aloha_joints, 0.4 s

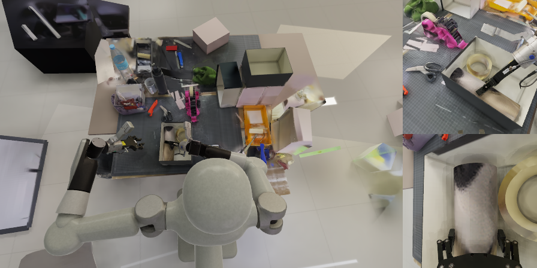R joints 50 4 -75 -79 120 5 -47, 423 224 61, 37 62 -69, 2 -75 -66, 69. L joints -57 98 62 -103 -53 25 -57, 378 374 216, 38 -52 -76, -81 -59 1, 25. Camera 31 46 1199, 37 -2 -93, -2 -100 1
[-0.996, 1.713, 1.078, -1.790, -0.923, 0.438, -1.001, 0.37, 0.873, 0.077, -1.302, -1.385, 2.102, 0.093, -0.819, 1.00]

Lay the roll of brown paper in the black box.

[-0.996, 1.713, 1.078, -1.790, -0.923, 0.438, -1.001, 0.37, 0.872, 0.077, -1.302, -1.386, 2.103, 0.093, -0.820, 1.00]
